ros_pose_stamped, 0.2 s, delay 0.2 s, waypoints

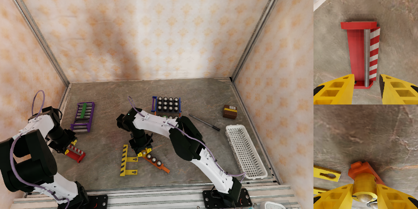R 216 51 32, -26 -13 -96, 40 -92 2, 27. L 245 411 61, 1 0 -100, 88 -47 1, 32. Camera -119 16 833, 62 -4 -78, -5 -100 2
right_pose: {position: {x: 0.2163, y: 0.0511, z: 0.0321}, orientation: {x: 0.969, y: 0.199, z: -0.143, w: 0.038}}
right_gripper: {position: 0.0275}
left_pose: {position: {x: 0.2452, y: 0.4107, z: 0.0612}, orientation: {x: 0.858, y: 0.513, z: 0.004, w: 0.003}}
left_gripper: {position: 0.0325}

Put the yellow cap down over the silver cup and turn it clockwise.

right_pose: {position: {x: 0.2144, y: 0.0504, z: 0.0310}, orientation: {x: 0.976, y: 0.163, z: -0.142, w: 0.033}}
right_gripper: {position: 0.0000}
left_pose: {position: {x: 0.2456, y: 0.4110, z: 0.0615}, orientation: {x: 0.860, y: 0.510, z: 0.003, w: 0.005}}
left_gripper: {position: 0.0319}
